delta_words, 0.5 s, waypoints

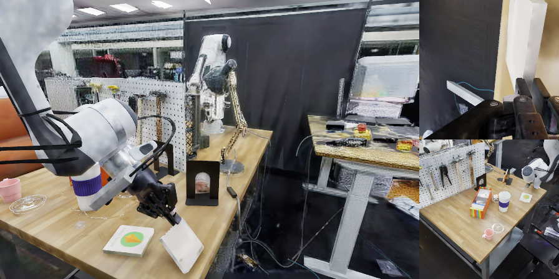R -80 355 443, 65 75 -12, -72 65 24, 10. Camera 438, 1 30 95, 100 -3 0

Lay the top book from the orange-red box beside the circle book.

R left 3 down 44 away 6 tipaway 1 tipleft 1 open 29
